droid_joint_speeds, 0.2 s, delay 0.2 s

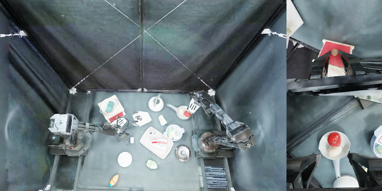R joints -64 -18 35 1 73 150, 224 -351 149, -2 -1 -100, -83 55 1, 55. L joints 6 6 39 47 55 25, 160 183 64, 60 6 -80, -52 79 -33, 25. Camera -228 -13 1246, 45 0 -89, 1 -100 0

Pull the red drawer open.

[0.00, 0.00, 0.00, 0.00, 0.00, 0.00, 0.09, -0.28, 0.20, -0.29, -0.15, 0.22, -0.11, 0.86]
